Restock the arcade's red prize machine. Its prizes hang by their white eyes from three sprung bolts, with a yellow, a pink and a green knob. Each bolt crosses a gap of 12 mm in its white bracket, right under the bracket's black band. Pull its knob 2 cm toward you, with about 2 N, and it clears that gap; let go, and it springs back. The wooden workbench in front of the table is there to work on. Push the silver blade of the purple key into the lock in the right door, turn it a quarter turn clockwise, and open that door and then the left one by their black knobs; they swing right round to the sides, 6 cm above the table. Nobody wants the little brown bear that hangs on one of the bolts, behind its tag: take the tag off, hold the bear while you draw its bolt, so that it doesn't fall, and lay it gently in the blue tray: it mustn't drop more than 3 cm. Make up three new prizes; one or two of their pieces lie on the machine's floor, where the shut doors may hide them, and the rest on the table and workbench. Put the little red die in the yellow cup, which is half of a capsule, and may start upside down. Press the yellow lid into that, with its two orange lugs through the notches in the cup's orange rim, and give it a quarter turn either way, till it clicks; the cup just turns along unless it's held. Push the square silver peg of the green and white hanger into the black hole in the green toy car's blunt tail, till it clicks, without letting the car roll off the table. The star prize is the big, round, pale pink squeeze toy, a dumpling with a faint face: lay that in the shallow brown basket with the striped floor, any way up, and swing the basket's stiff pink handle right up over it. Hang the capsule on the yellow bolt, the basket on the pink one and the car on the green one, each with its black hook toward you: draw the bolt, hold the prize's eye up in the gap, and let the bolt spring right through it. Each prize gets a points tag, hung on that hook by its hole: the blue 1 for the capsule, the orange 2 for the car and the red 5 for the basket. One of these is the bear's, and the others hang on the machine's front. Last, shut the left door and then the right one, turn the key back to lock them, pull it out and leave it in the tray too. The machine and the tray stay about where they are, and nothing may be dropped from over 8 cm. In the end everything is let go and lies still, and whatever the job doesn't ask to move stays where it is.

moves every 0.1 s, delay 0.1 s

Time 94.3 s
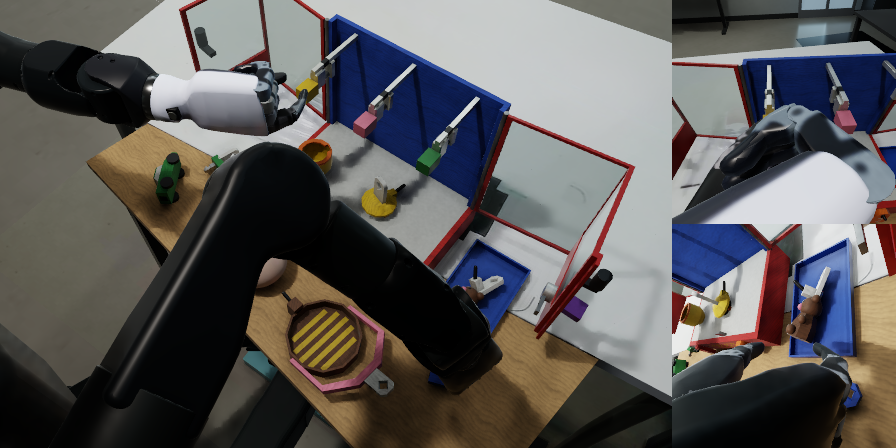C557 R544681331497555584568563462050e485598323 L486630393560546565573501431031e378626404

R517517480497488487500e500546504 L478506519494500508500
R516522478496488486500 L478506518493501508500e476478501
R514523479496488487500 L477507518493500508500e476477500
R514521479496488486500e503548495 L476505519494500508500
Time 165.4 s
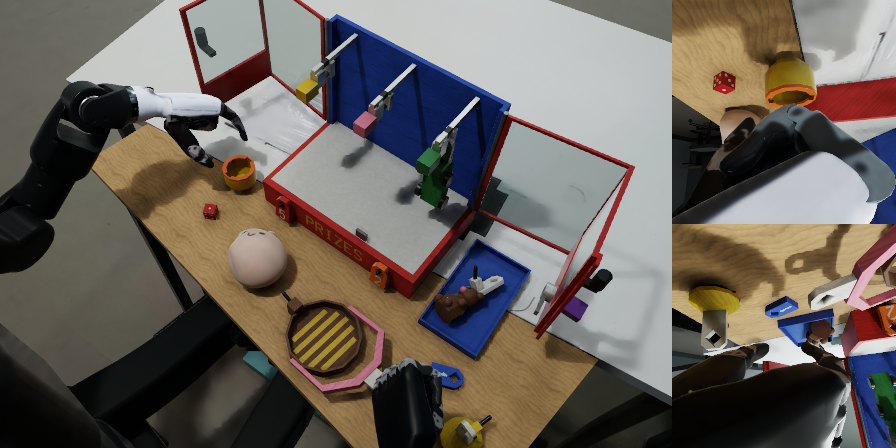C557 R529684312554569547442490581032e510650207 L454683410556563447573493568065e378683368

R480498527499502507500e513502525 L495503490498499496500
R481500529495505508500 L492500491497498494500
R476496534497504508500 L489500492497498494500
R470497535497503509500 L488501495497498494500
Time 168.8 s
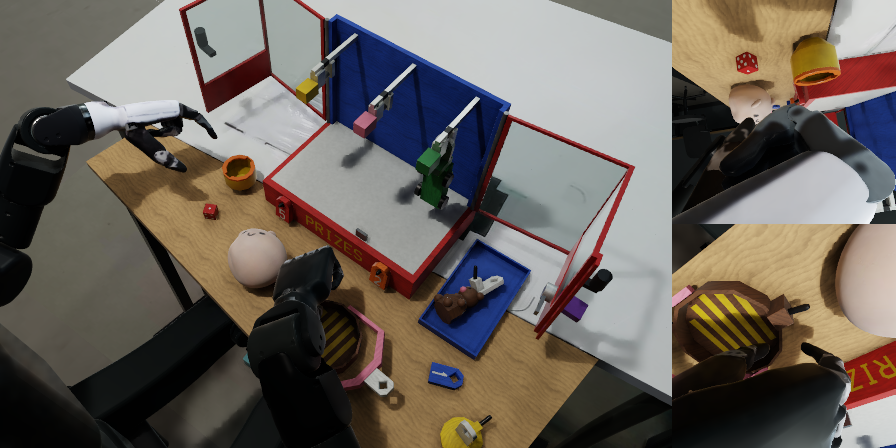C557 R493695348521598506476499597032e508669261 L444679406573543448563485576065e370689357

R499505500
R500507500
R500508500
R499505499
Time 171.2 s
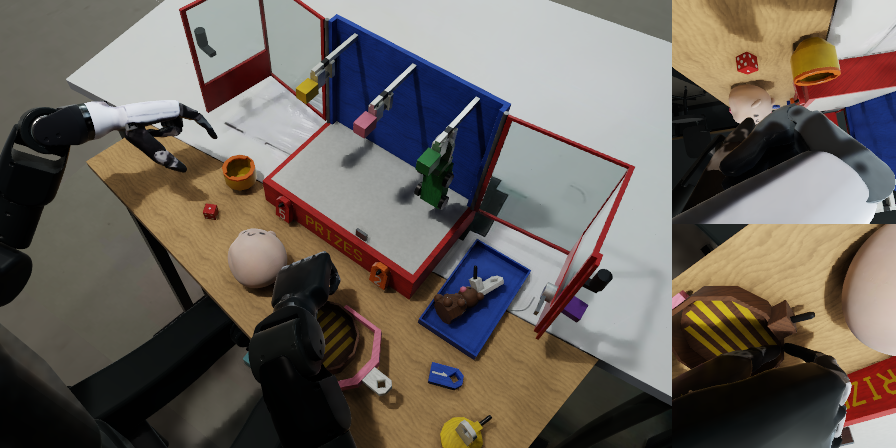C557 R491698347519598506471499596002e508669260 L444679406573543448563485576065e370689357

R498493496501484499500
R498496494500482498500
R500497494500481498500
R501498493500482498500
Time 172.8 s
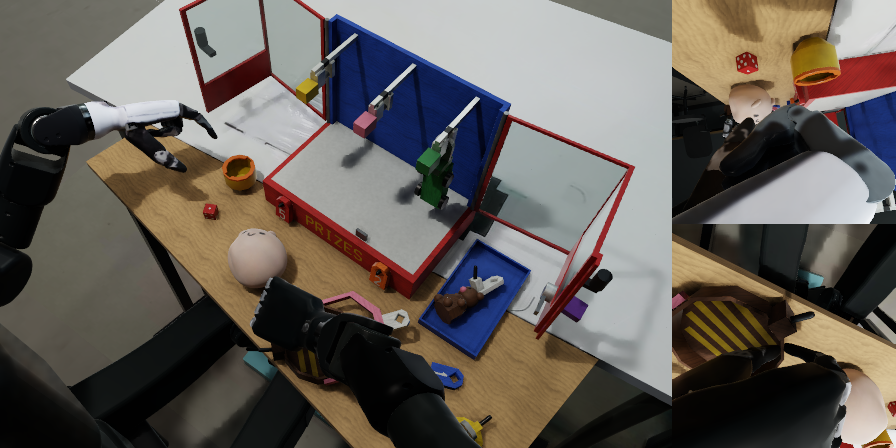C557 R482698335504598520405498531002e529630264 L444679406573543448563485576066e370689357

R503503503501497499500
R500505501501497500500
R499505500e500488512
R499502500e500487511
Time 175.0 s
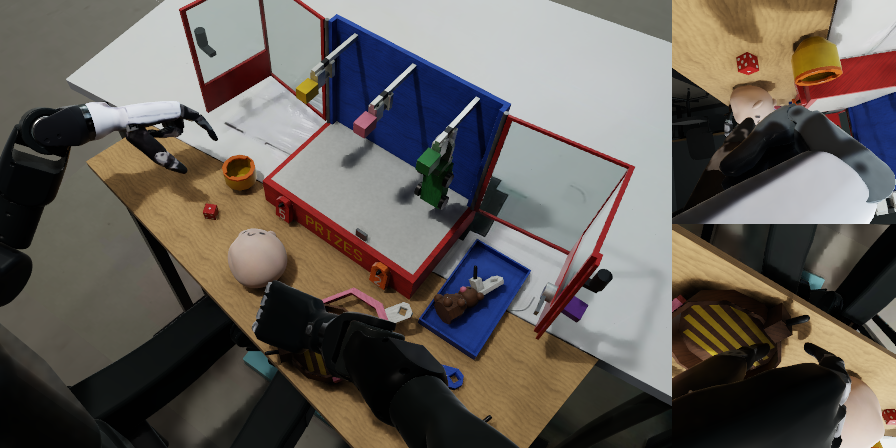C557 R482698335504598520403499525042e529623269 L444680405571545446566484574062e370689358

R503465499e504462501 L517500490510513507500
R500473502508500498500e503469499 L519498490512514507500
R498481506514499497500 L518498491512514507500
R493489506514497498500 L518499491511514507500e498484525
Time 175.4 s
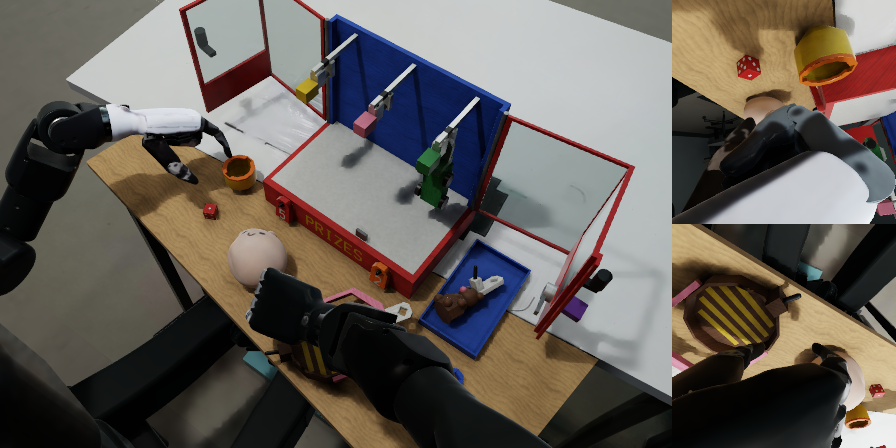C557 R482687336506596527403498526049e531615268 L451681399556558441579482558060e371687362

R490497503512497498500 L519499491511514507500e497482527
R488499505512497499500 L516499492513514507500
R487500506512496499500e499511501 L517497493513514506500
R487501507512496499500e498513502 L518497492512514506500
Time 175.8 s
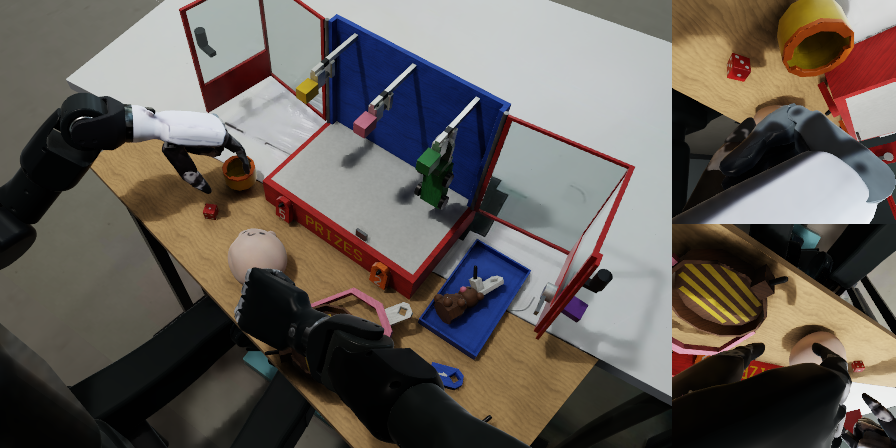C557 R479684339508589546402498521049e531617266 L457682394538571441591483538060e372681370

R484501506512496498500 L519498491512514506500e510480524
R484502506513496499500 L518498490512514506500e509478525
R484502506513496499500 L516498493513514507500
R485504506512497498500 L517499493513514506500
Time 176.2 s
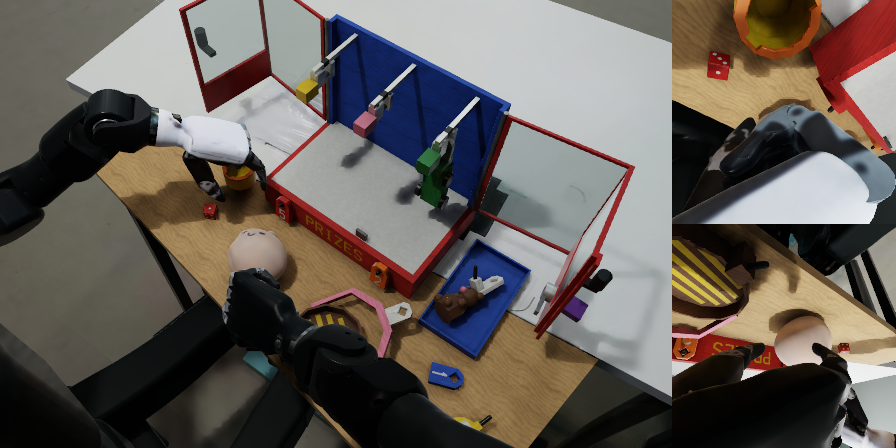C557 R474684342508578562401498514049e530622266 L464684389520582447598487517060e376676377

R485504507512498498500 L517500492512514506500
R487507508511498499500 L515504491512514507500e513476521
R489511508509498499500e492534494 L515506491512514507500e511474522
R495516508505500499500e492533494 L508509496510509505500
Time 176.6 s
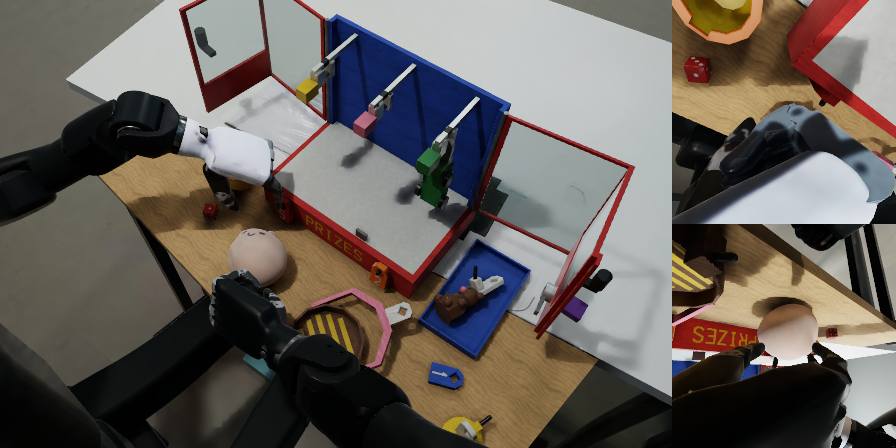C557 R469684345508565576400500510049e529630267 L469687383502591458600496495060e381670382

R498520505 L504509499506504502500
R498518503 L501511497503502502500
R498511504 L500510496e497493506
R499508504 L501509496e495492507
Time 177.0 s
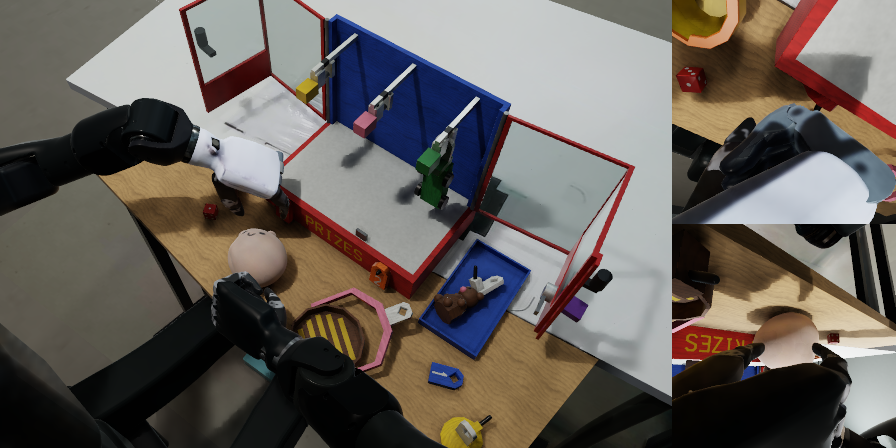C557 R469690348509563577401500511049e526639266 L471690382497593464599499489060e383667385

R500506503e496513496 L498508499
R500506503e496513495 L499504501
R500508502 L500505499
R499508501 L500507498
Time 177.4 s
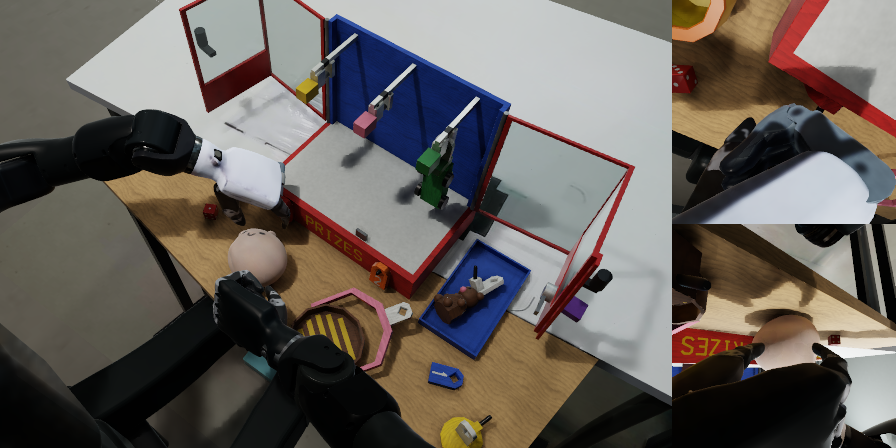C557 R469692349509563577401500511049e525642265 L471693380496593465599500489060e382666386

R499505502 L500505498e497495504
R499503501 L499504499e497494505
L498501502
L500498503
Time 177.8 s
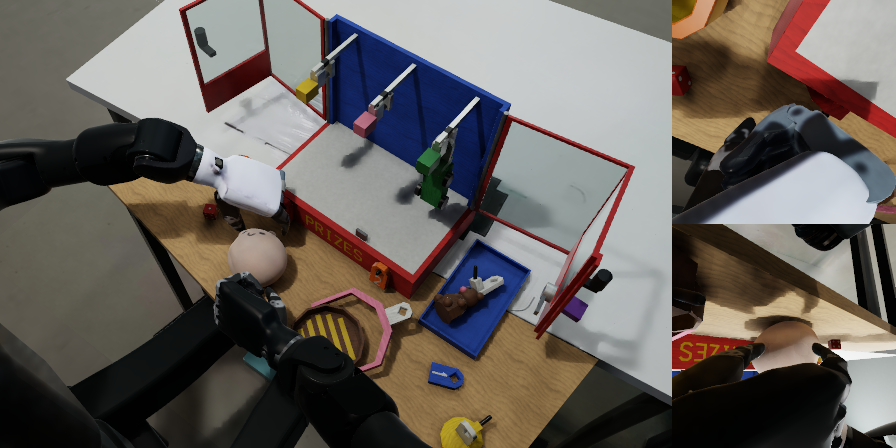C557 R469694349509563577401500511049e524643266 L470696379495593465599501489060e381666386

L500498502
L500498502
L501498501
hold
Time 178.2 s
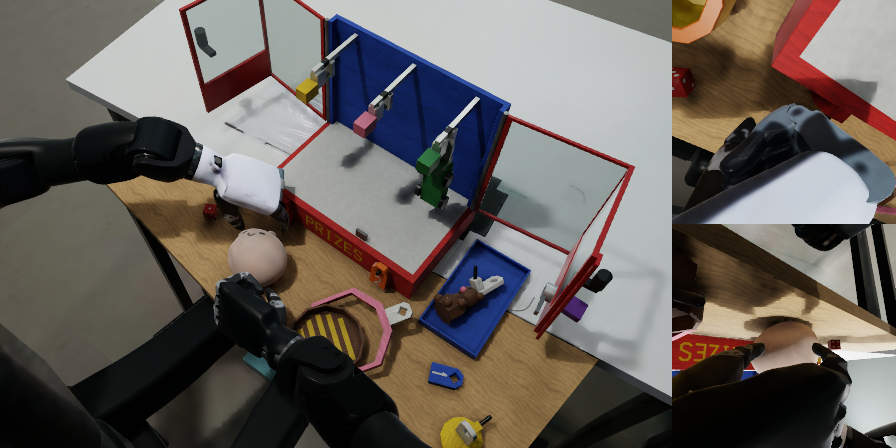C557 R469694350508563577401500511049e524643266 L470696380495594465599501489060e381666386

hold
hold
hold
R501500506 L499500494
R501500512 L499500488
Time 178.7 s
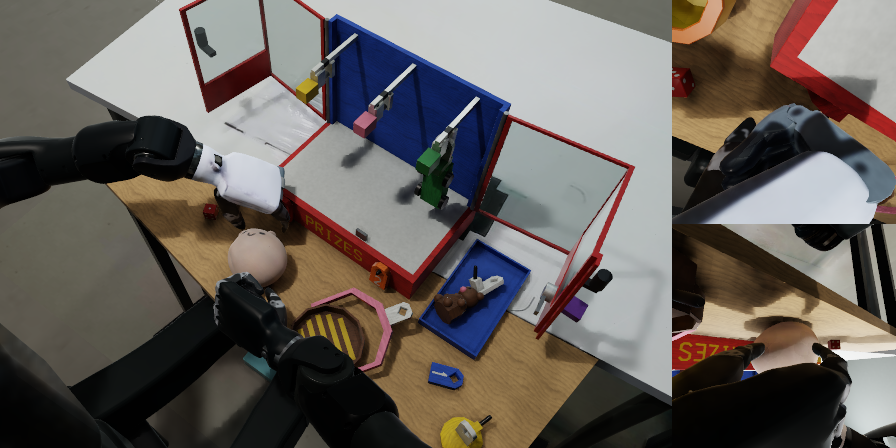C557 R469694350508563577401500511049e524643266 L471695380496594465599500489060e381666386

R501499514 L498502486
R500499512 L498503487
R501498510 L498503489
R501499508 L498503490
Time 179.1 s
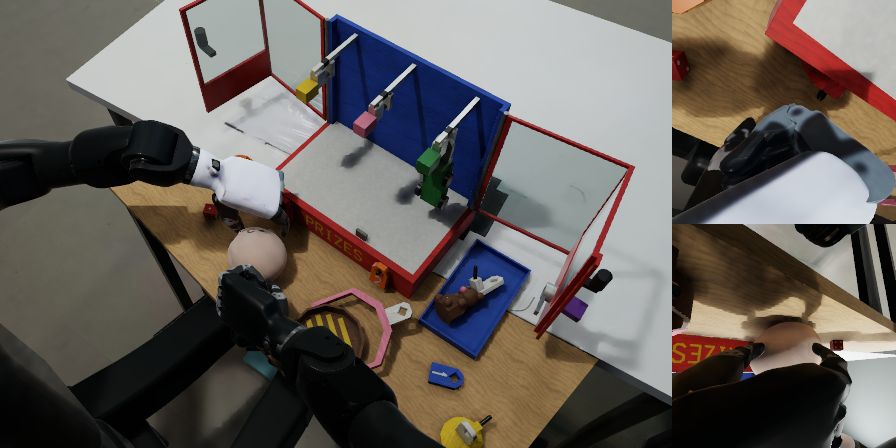C557 R469695353508563577401500511049e523644269 L471694376497594466599499489060e381666386

R500496506 L499501492
R499493504 L499499493
R499486503 L500492494
R499480503e504492498 L500485495
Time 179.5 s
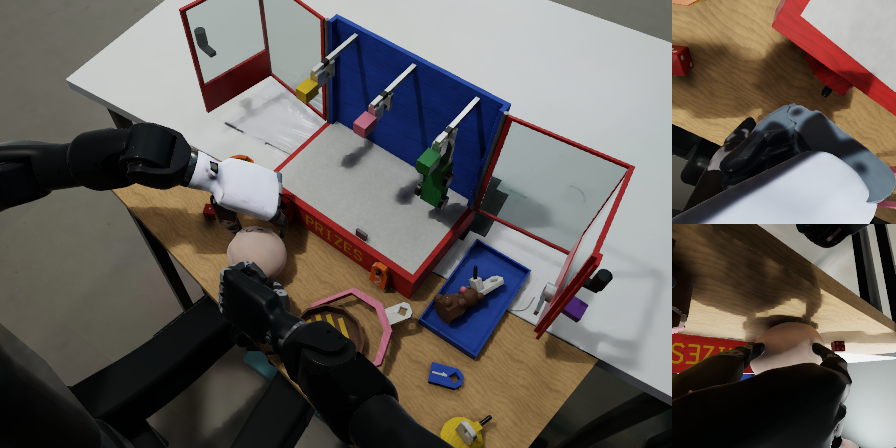C557 R470695354508564576401500511049e523643270 L470694376496594466600501490060e381666386

R500475503e505490497 L501481496
R501473504 L502478496
R501473503 L502478496
R501474504 L502478497
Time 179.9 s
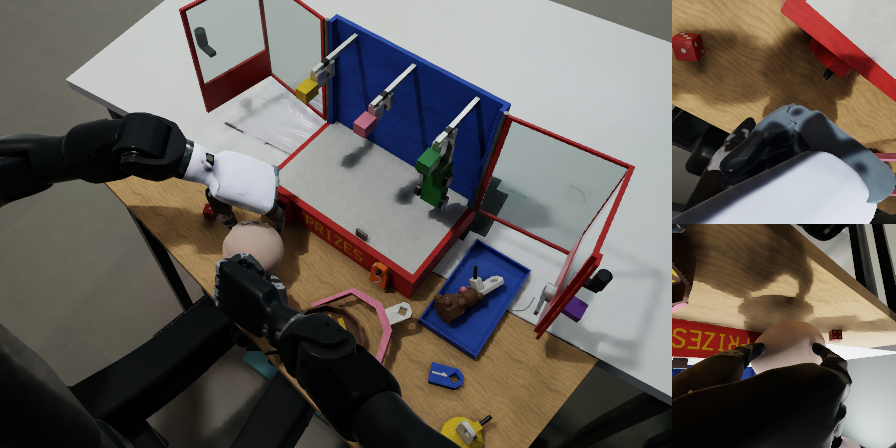C557 R469688354508565576401500511049e525640269 L469688375495594465600502491060e382664387

R501481504 L502486497
R501489504 L502494497e501493505
R500494502 L501499496e500495503
R500495502 L500499496
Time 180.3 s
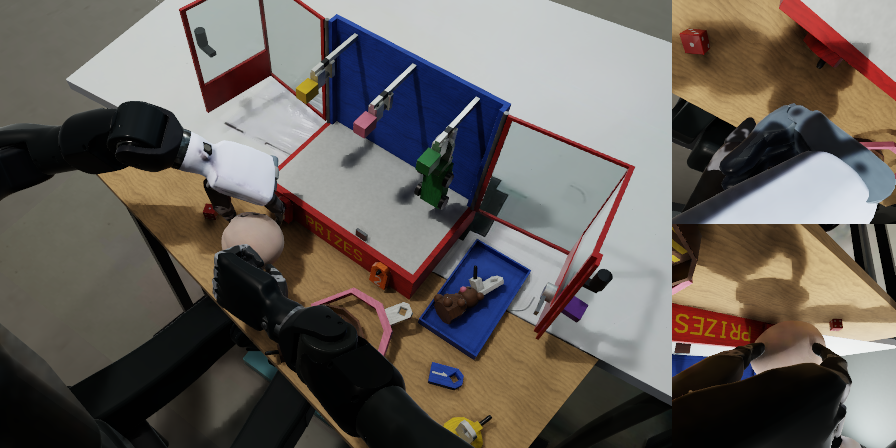C557 R470684354508564576401500511049e526637269 L469683375496594466600501491060e383662389

R499495502 L501499496
R500495502 L501499496
R500495502 L501499496
R499496502 L501500496
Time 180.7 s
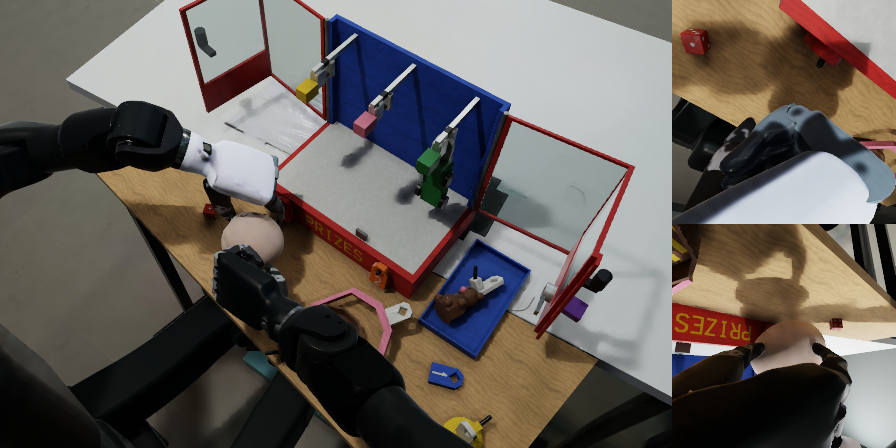C557 R470683354508564576401500511049e526637269 L469683375496594466600501490060e383661389

R500497502 L500500497
R500497502 L500500497
R499498502 L500500497
R499498502 L500500498
R499498501 L500501498
R500498501 L501500498
R500498501 L501500498
R499498501 L500500498
L500500498
R499499501 L501500498
L500501498
hold
L501500498
R507495492 L508496489
R515491483 L516493480
R523492475 L524492471
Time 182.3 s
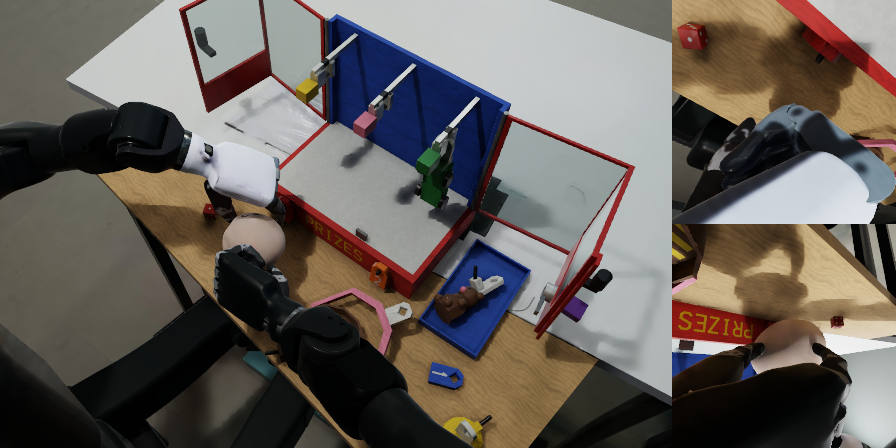C557 R471682353508564576401500511050e527636267 L471683373495594465600502491059e385661389

R526496471 L528494468
R518500479 L520495476
R518503478 L520497475
R521504474 L524499472
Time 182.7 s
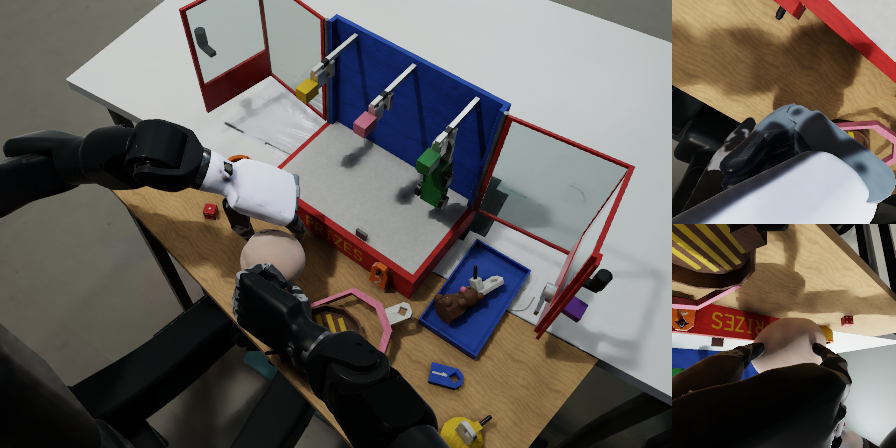C557 R479679345508563577401500511050e530631256 L478681365495594466600501491059e395662386

R517504478 L519499476
R518506477 L520501475
R521508474 L523502472
R516508478 L518502476
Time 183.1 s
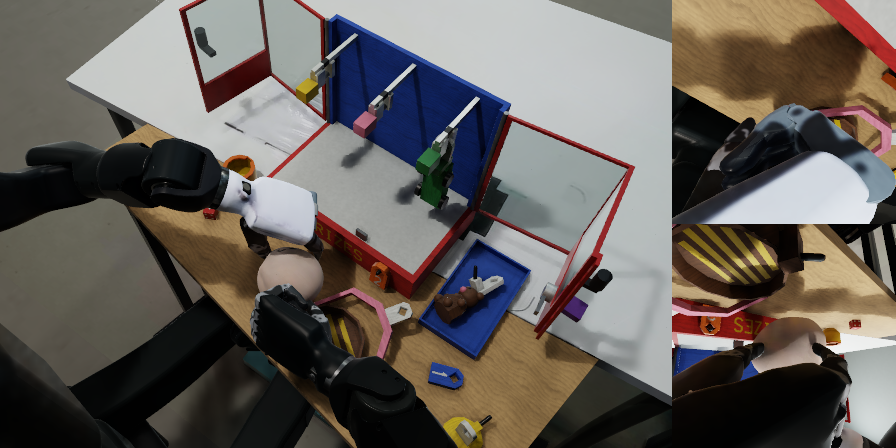C557 R486680336508563577401500511050e531629248 L485682356496594466600501491059e403664381

R516511478 L519504476
R519513476 L521507474
R515512479e497505479 L518506477e519511477
R511515482e496509483 L514508480e513514477
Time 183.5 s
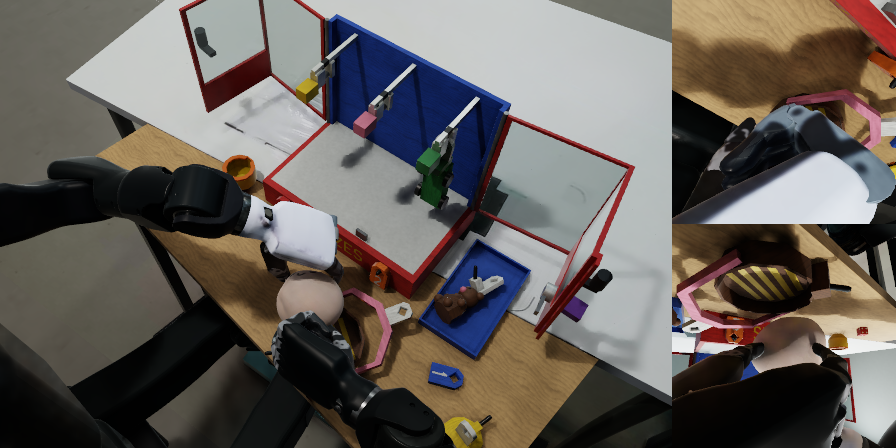C557 R493682329509563577401500511050e531628241 L492685349495594467600501490059e411665376

R509518484 L512512482
R507521484497500501500 L511513482
R505518487 L509510486
R501516491 L506509490e502512484
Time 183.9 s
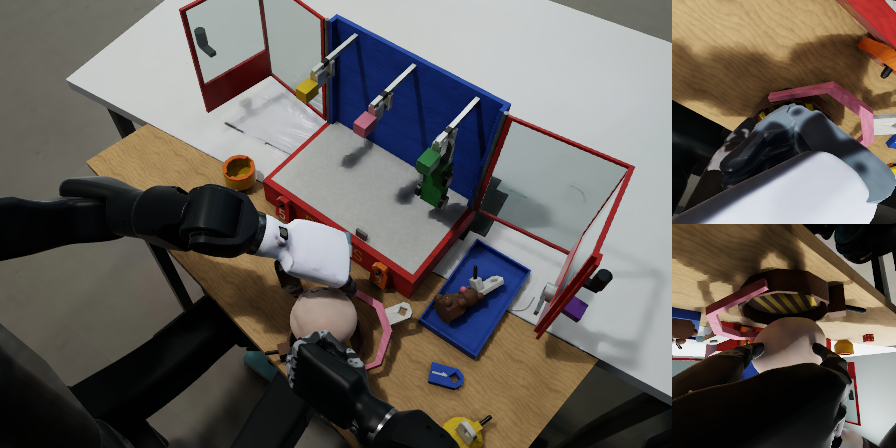C557 R497686324509563578401500511050e529630236 L496688344496594467600501490059e414669370

R499516494 L504508493e500513485
R497515495e495515496 L501509494
R496513496e495514496 L501506495
R496512497 L501506497
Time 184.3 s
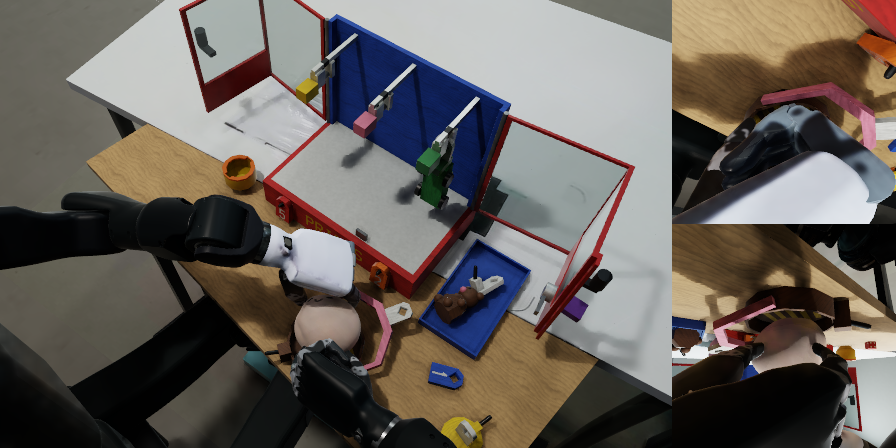C557 R498690323509563577401501511050e529633235 L497692343496594467599501490059e414672366

R496513497 L501507497
R496513497 L501508497
R496510498 L501505497e499508491
R496507498 L501502497e500506491
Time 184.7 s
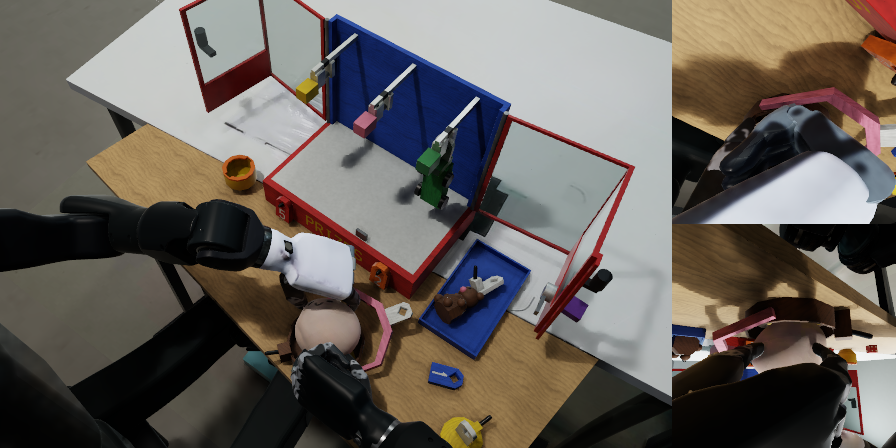C557 R498693323510563577401501512050e528636235 L497694343496594467599501490059e413673365

R496506497e498506498 L501501496
R496505497 L501501497
R495505497 L500501497
R495505497 L500501497
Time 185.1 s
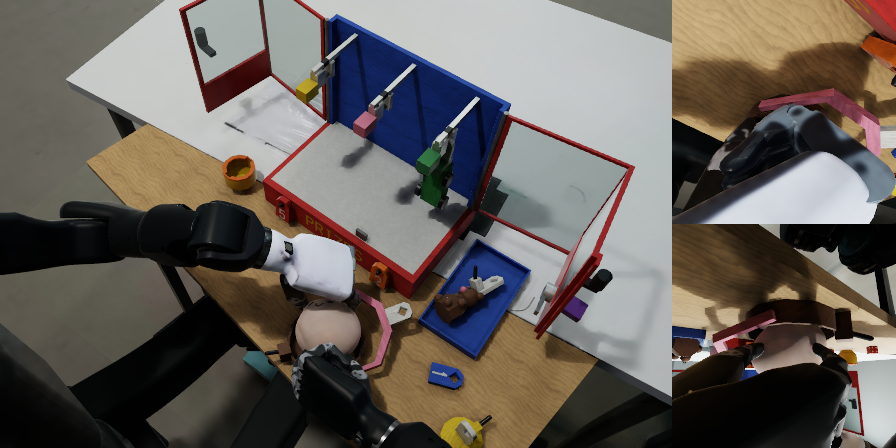C557 R498693323510563577401501512050e527637234 L497694343496594466599501490059e413674364

R495504498 L500500498
R495504498 L501500498
R495504498 L501500498
R496504498 L500500498
R496504498 L501500498
R496504498 L501500498
R496504498 L500500498
R496504498 L501500498
R496504498 L501500498
R496504498 L501500498
R495504494 L501499501
R495503491 L501499505
R495503488 L502499508
R495503486 L502499512
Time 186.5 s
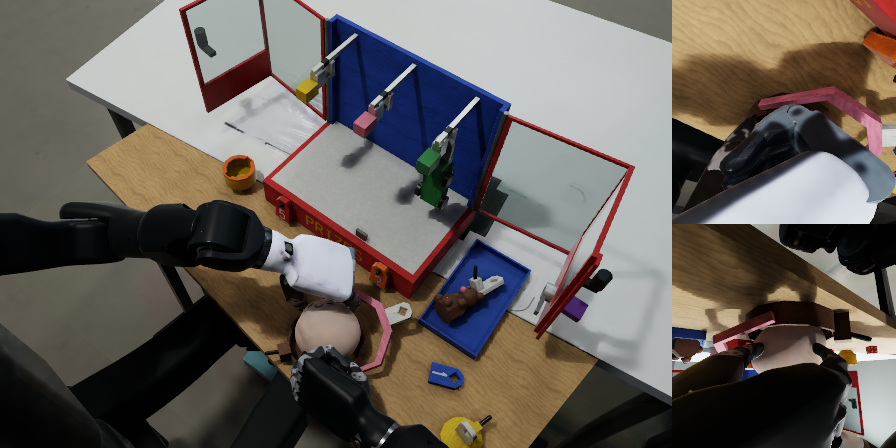C557 R498693322510563577401500512050e527637234 L497694342496594465599500488059e413674364

R496504489 L500501513
R497504488 L500501514
R498504487 L500500517
R499503486e496502487 L500499519
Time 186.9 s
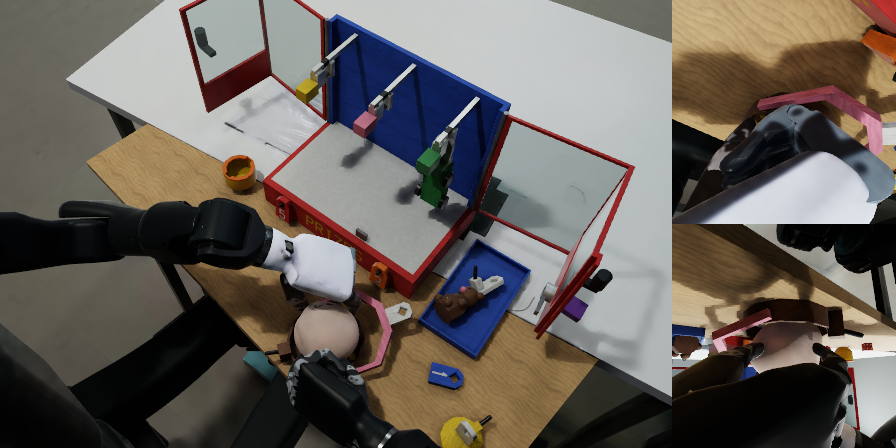C557 R497691321509562578401500511050e527636232 L497694342495593464599500487059e413674364

R500504485e496502486 L500498519
R500506486497500500500 L500500518502498501500
R500509488496500500500 L499501516502498501500
R501507491497500500500 L499502515502497501500
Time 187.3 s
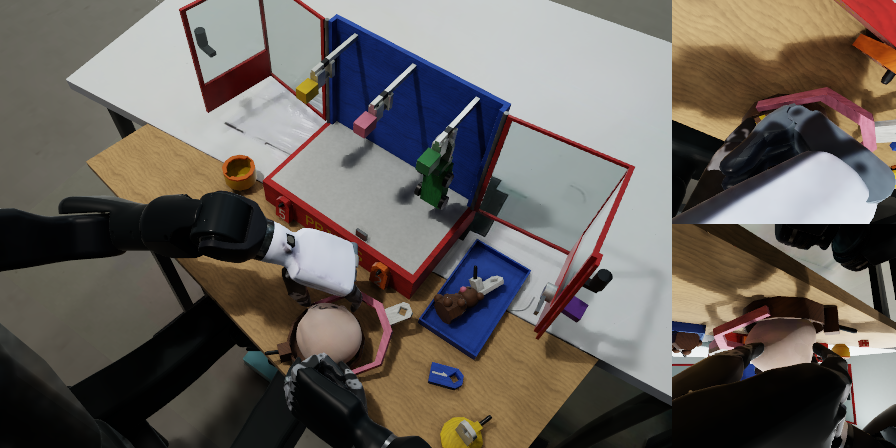C557 R496690319508561579401500511050e526636229 L498693344495593464599499486059e413673365

R501507492497500500500 L499502514502497501500
R501507492497500500500 L499502513502497501500
R501507492497500499500 L499502513502497501500
R501505494 L498502513502497501500
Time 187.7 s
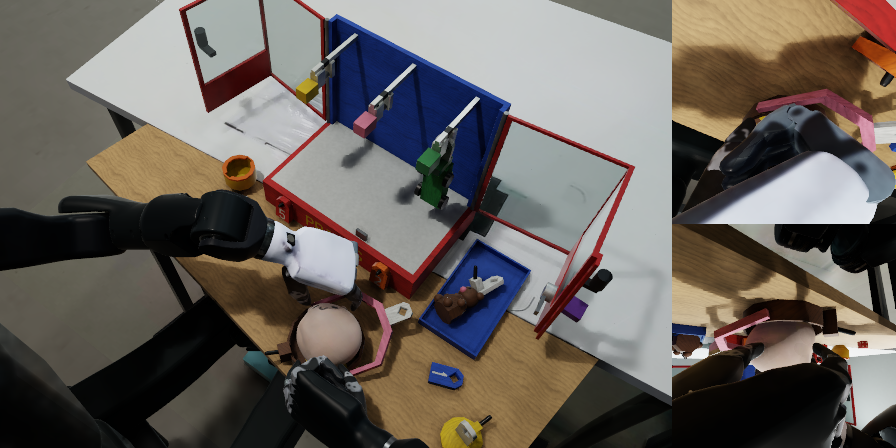C557 R496691318508562578401500510050e526636229 L498693344496593464599499486059e413673366

R500503497 L498502510
R500502498 L499501506
L500501503
hold
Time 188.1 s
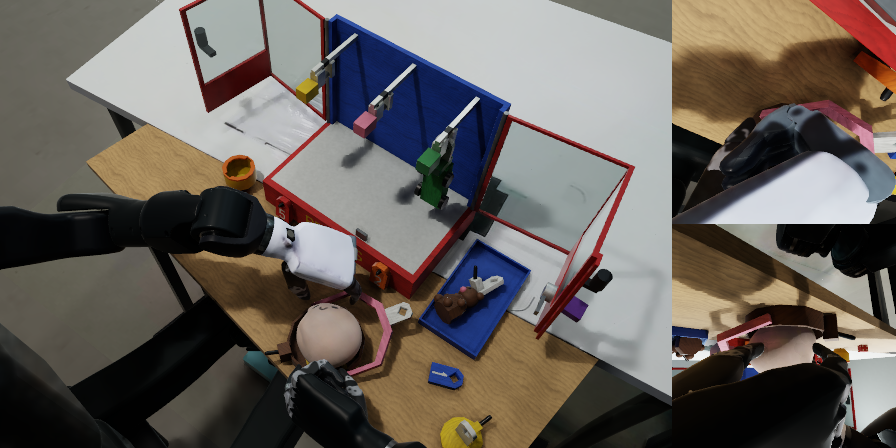C557 R496692317508563578401500510050e526636228 L498694347496593465599500488059e412673366

hold
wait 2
R500487497500500500491 L500488503500500500473
R499473494500500500491 L500477506500500500473
R507471494497505503500 L503471505503502496490
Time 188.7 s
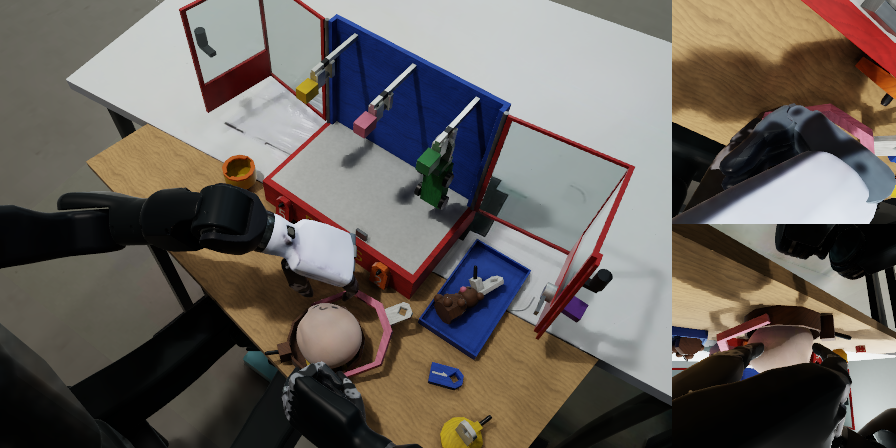C557 R495690315507564577401500510049e526634227 L497692348494594465599502489038e413672367

R516475497495509506500 L503473503506505494500
R522483500493512507500 L501482498509507492500
R524489502492513507500 L501489496511508490500
R524492505492513507500 L500494492511509490500e491499508
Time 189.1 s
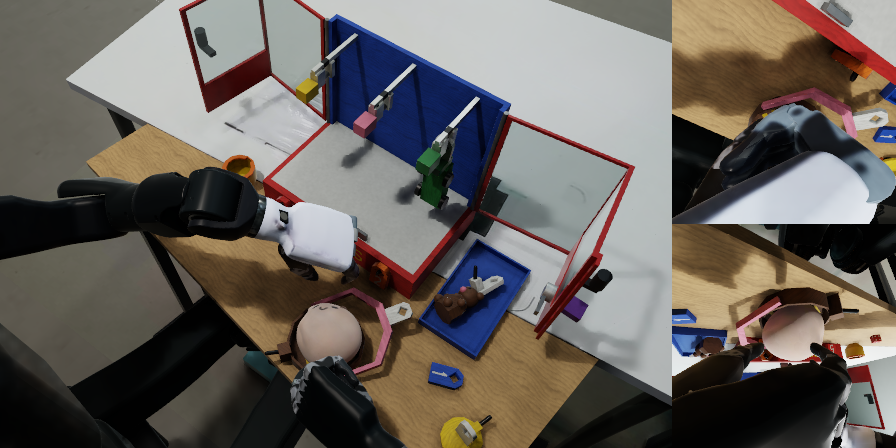C557 R500683314510572569403491524047e527627223 L499682349502596474598493482033e413668370

R524493507493514507500 L498497491511509491500e490499508
R522493510493514506500 L497498492511509491500
R519494512492514507500 L497497491510509491500
R516495515492513507500 L496499489510509491500
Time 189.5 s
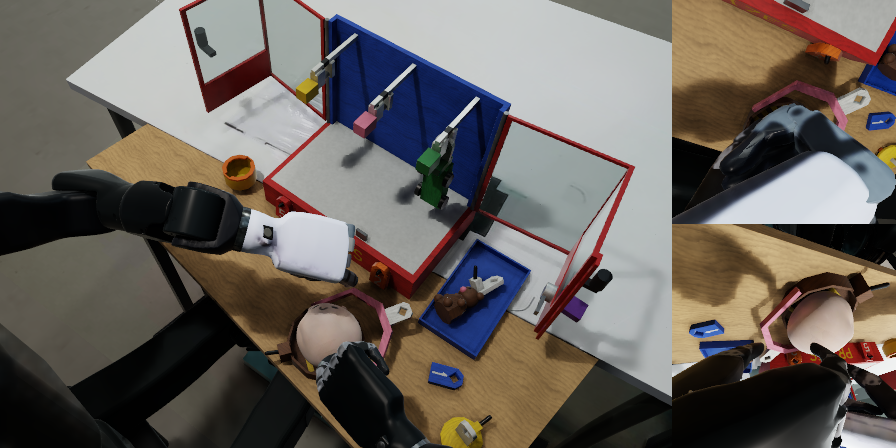C557 R508682316513581556412484544047e528624223 L500679346515598489593483469033e411668373

R514495517492513507500 L495500488510509492500
R512496519492513507500 L494500488510510492500
R510496520493512507500 L494499489510510491500
R509497521493512507500 L492500489510509492500
